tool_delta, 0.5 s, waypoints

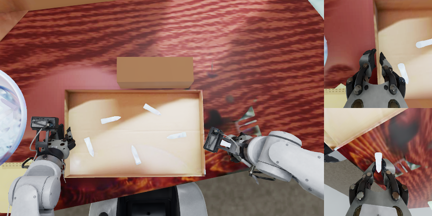R 265 805 -28, -16 99 6, 38 1 93, 15. L -278 828 20, 1 77 64, 100 0 -1, 9. Camera 850, 5 99 12, 100 -5 0

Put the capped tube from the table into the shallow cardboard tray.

R511497484499500504485 L500500500500500500491
